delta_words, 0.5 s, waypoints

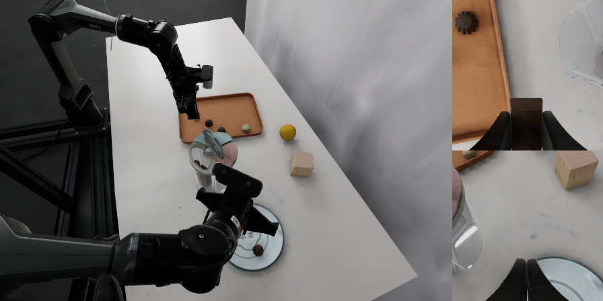R 43 480 209, 33 67 67, 89 1 -45, 0. L -98 519 501, 23 96 -15, 2 -16 -99, 19. Camera 681, 0 82 57, 100 0 0

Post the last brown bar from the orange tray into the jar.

R right 0 tipaway 0 open 1 L left 10 up 37 near 109 cw 27 tipright 12 close 12
